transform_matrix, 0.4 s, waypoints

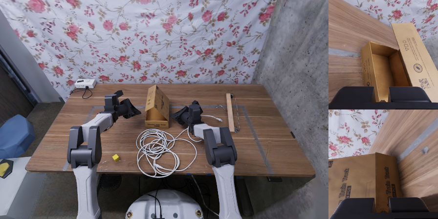R 605 -35 61, 78 54 -32, -5 -46 -89, 0. L 584 151 105, 71 -58 -41, -21 -72 66, 0. Camera -100 -29 837, 70 3 -71, 3 -100 -2
right matrix: 0.627 -0.049 0.778 0.605 -0.706 -0.458 0.540 -0.035 0.330 -0.888 -0.322 0.061; gripper: 0.000
left matrix: 0.672 -0.211 0.710 0.584 0.381 -0.724 -0.575 0.151 0.635 0.657 -0.406 0.105; gripper: 0.000

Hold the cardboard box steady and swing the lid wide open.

right matrix: 0.596 -0.069 0.800 0.608 -0.734 -0.451 0.508 -0.025 0.326 -0.890 -0.319 0.061; gripper: 0.001
left matrix: 0.666 -0.160 0.728 0.580 0.424 -0.722 -0.547 0.097 0.613 0.673 -0.413 0.127
